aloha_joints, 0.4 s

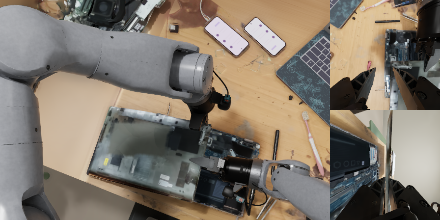R joints -21 -41 -38 -93 -54 -22 -39, 257 -12 101, -11 95 -30, -3 30 95, 3. L joints -11 -65 37 -97 -76 36 -20, 380 2 137, 1 -31 -95, -99 -10 2, 39. Camera 147 28 997, 23 9 -97, 36 -93 0
[-0.194, -1.131, 0.654, -1.689, -1.327, 0.625, -0.354, 0.48, -0.366, -0.712, -0.665, -1.616, -0.946, -0.384, -0.689, 0.04]

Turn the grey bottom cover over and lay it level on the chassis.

[-0.286, -1.028, 0.720, -1.658, -1.229, 0.557, -0.515, 1.00, -0.226, -0.587, -0.664, -1.802, -0.705, -0.533, -0.450, 0.00]
